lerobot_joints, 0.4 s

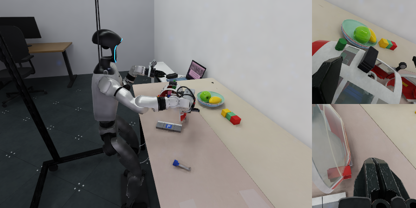R joints -66 -55 35 46 27 14 60, 416 -193 112, 53 56 -64, 79 -60 13, 0. L joints -31 24 18 -34 -90 57 47, 350 118 195, 94 -29 -18, -16 -84 52, 81. Camera 69 -845 587, 20 83 -53, 97 -23 0
{"right_j1.pos": -65.9, "right_j2.pos": -54.7, "right_j3.pos": 34.7, "right_j4.pos": 45.5, "right_j5.pos": 27.3, "right_j6.pos": 13.8, "right_j7.pos": 60.0, "right_grip.pos": 0, "left_j1.pos": -30.7, "left_j2.pos": 24.1, "left_j3.pos": 18.2, "left_j4.pos": -34.0, "left_j5.pos": -90.1, "left_j6.pos": 57.3, "left_j7.pos": 46.9, "left_grip.pos": 99}

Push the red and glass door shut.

{"right_j1.pos": -69.5, "right_j2.pos": -52.0, "right_j3.pos": 36.5, "right_j4.pos": 49.7, "right_j5.pos": 25.6, "right_j6.pos": 13.5, "right_j7.pos": 62.7, "right_grip.pos": 0, "left_j1.pos": -30.7, "left_j2.pos": 24.1, "left_j3.pos": 18.2, "left_j4.pos": -34.0, "left_j5.pos": -90.1, "left_j6.pos": 57.3, "left_j7.pos": 46.9, "left_grip.pos": 100}
